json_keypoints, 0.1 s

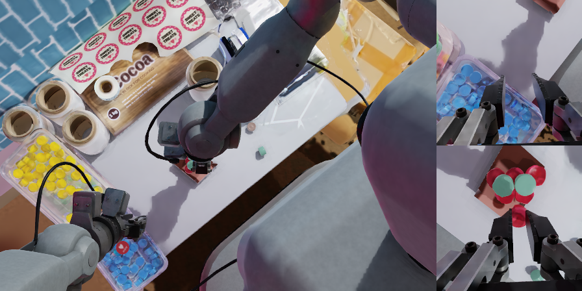R 259 59 60, 0 1 -100, 75 -66 -1, 16. L 237 248 122, 0 -31 -95, -71 -67 22, 27. Camera 101 143 1280, 13 -10 -99, -62 -78 0
{"right": {"points": [259.0, 58.0, 179.8, 245.5, 70.7, 59.9, 272.3, 47.0, 59.7]}, "left": {"points": [237.2, 284.4, 235.8, 221.1, 231.9, 126.6, 253.9, 263.3, 116.5]}}

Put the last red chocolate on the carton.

{"right": {"points": [257.1, 56.4, 166.0, 245.7, 66.4, 46.1, 267.4, 47.2, 46.0]}, "left": {"points": [237.3, 284.4, 235.8, 221.3, 232.1, 126.5, 253.6, 263.1, 116.6]}}
